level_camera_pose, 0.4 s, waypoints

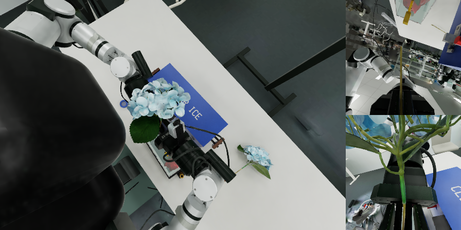R -43 549 90, -63 23 74, 77 27 57, 24. L -47 581 76, 45 31 -84, 77 34 54, 3. Camera 894, 0 98 22, 100 0 0
R489637272437523574577527557024 L488645269545531416577534554003

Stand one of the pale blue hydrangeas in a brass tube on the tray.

R494635266436523574577527558025 L488645269545531416577534554000
